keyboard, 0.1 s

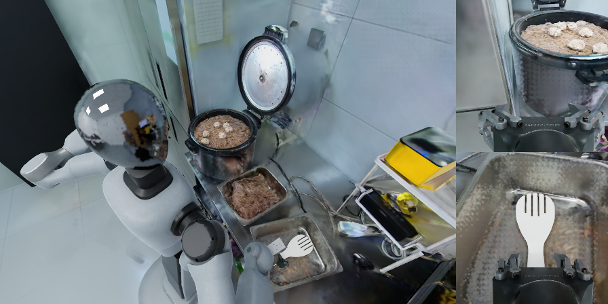R 252 988 289, 52 82 25, 43 0 -90, 59. L -343 761 880, 74 60 31, 39 0 -92, 102. Camera 1019, 0 73 69, 100 0 0

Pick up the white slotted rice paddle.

R> f2 x1
